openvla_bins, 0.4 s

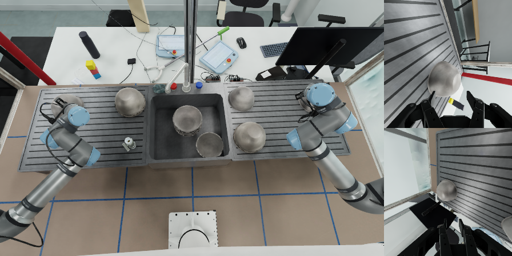R 571 -181 919, 42 -22 88, -83 31 47, 36. L -651 -107 992, -64 -19 74, -51 -62 -60, 79. Camera 1186, 2 -37 -93

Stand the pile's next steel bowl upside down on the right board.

128 128 128 128 128 128 106 172 125 77 139 156 102 147
